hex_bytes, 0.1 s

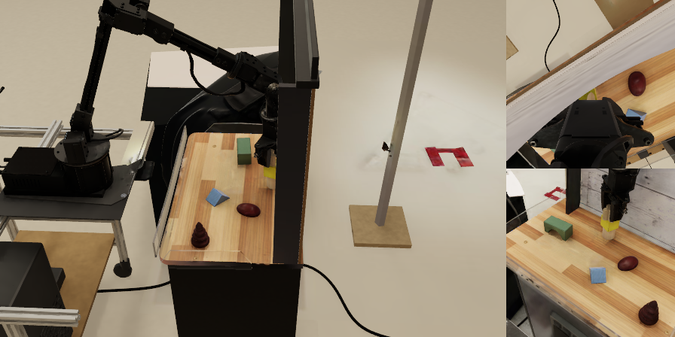R 33 634 835, 0 100 0, -56 0 -83, 33. Camera 712, 0 62 78, 100 0 0

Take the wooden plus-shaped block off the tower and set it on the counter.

7BA7EF7877FF7FE7F8BDC
